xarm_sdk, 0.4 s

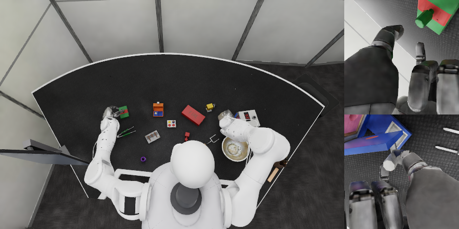R 504 -299 106, 5 -49 -87, -99 -11 0, 17, tips -49 -84 194, -47 -108 194, -28 -79 95, -8 -80 88, 11 -86 81. L 573 473 81, 55 -44 -71, 38 89 -26, 32, tips -50 79 191, -49 120 192, -26 85 90, -5 87 85, 13 92 75. Camera 33 53 1293, 40 2 -92, 6 -100 0
right.set_servo_cartesian([503.7, -299.2, 106.5, 179.9, -29.8, -83.8])
right.set_gripper_position(152)
right.move_thumb(-48.8, -83.7, 193.7)
right.move_index(-46.9, -108.3, 193.8)
right.move_middle(-28.1, -78.8, 94.7)
right.move_ring(-7.6, -80.5, 88.4)
right.move_little(11.3, -86.4, 80.9)
left.set_servo_cartesian([573.0, 472.8, 81.0, -160.0, 41.4, 170.3])
left.set_gripper_position(280)
left.move_thumb(-49.8, 78.6, 190.8)
left.move_index(-48.8, 119.8, 191.6)
left.move_middle(-26.5, 84.6, 90.4)
left.move_ring(-5.0, 87.2, 84.6)
left.move_little(12.7, 92.1, 75.1)

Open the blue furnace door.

right.set_servo_cartesian([521.4, -286.1, 106.5, 180.0, -29.8, -92.6])
right.set_gripper_position(0)
right.move_thumb(-48.9, -83.5, 193.8)
right.move_middle(-28.1, -78.9, 94.6)
left.set_servo_cartesian([573.0, 472.9, 81.0, -160.2, 41.4, 170.2])
left.set_gripper_position(301)
left.move_thumb(-49.5, 79.5, 190.6)
left.move_index(-48.7, 119.7, 191.6)
